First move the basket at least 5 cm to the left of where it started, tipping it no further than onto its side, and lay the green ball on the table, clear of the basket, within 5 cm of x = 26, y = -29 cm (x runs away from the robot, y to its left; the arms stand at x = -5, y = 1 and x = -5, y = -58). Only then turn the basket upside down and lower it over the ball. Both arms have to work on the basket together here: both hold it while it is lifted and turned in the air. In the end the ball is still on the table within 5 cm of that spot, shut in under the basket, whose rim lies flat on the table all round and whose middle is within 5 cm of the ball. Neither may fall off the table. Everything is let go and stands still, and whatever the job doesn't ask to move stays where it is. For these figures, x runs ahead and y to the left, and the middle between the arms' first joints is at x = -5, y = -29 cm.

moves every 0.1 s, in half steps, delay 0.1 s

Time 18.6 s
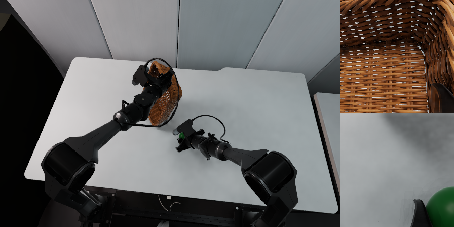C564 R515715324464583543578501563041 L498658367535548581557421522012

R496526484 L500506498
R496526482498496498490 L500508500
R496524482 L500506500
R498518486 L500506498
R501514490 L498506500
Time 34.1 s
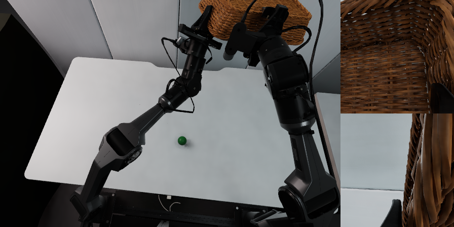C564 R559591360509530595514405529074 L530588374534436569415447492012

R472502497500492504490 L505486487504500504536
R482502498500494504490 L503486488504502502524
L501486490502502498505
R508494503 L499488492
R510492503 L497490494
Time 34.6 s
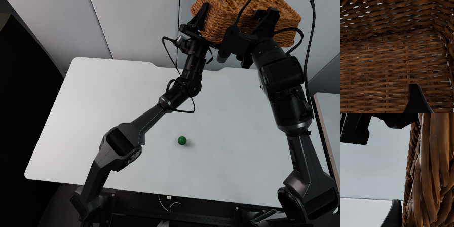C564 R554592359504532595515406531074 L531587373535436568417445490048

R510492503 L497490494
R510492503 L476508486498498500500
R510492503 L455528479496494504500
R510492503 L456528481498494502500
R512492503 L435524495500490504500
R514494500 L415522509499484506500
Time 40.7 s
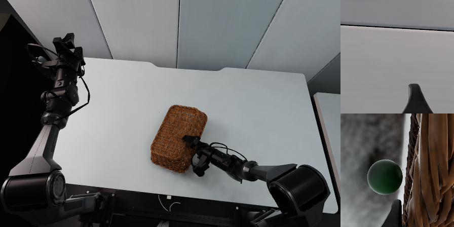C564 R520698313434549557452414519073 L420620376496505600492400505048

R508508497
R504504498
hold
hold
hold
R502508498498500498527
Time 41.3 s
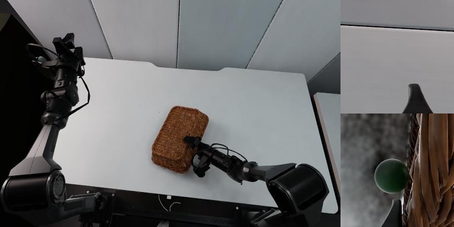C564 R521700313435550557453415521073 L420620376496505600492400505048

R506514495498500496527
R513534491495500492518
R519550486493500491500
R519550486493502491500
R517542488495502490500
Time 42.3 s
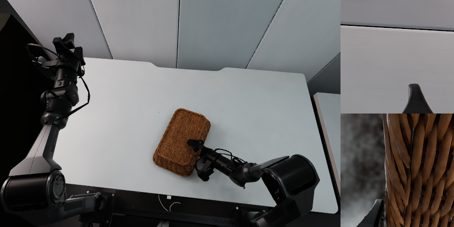C564 R528708310439554558449417524099 L420620376496505600492400505048

R535502468
R542484463
R548472459
R546454459
R538448460494496497500
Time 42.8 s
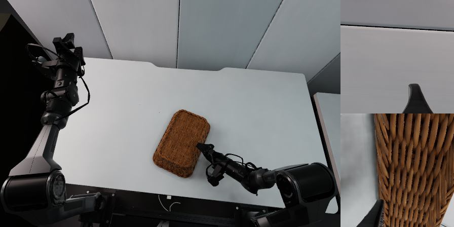C564 R536703305438551559450416521099 L420620376496505600492400505048

R532446464489498495500
R531446466489500493500
R524472477489500493500
R515492492493502493500
R512504501495502494500
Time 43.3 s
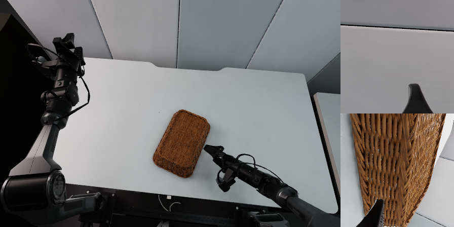C564 R541691299436552557451416521099 L420620376496505600492400505048

R511506505497504494500
R509506505497504494500
R509504505497502494500
R507504505
R504502504
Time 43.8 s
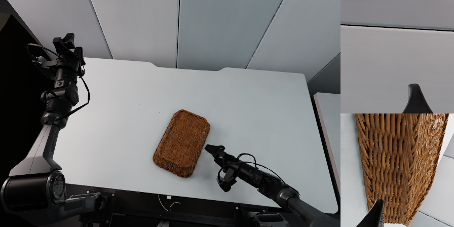C564 R542691299437554557450417523099 L420620376496505600492400505048

R502502500
hold
hold
hold
hold
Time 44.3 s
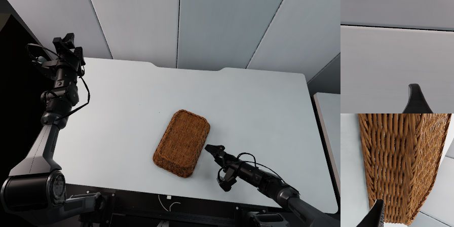C564 R542691299438555556449417524099 L420620376496505600492400505048

hold
hold
hold
hold
hold
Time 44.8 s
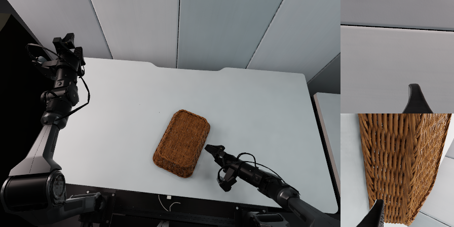C564 R542691299438555556449417523099 L420620376496505600492400505048

hold
hold
hold
hold
hold
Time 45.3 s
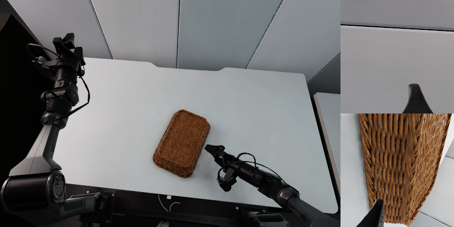C564 R542691299438555556449417523099 L420620376496505600492400505048

done
